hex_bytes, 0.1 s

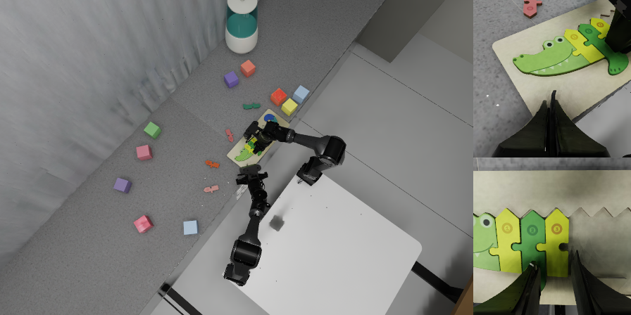R 112 1343 448, -15 98 10, 62 1 78, 28. L 52 1348 327, -23 63 74, 97 5 25, 0. Camera 1365, 0 96 27, 100 0 0

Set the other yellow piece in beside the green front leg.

8047ED801800800800B83800800800800800800FFF
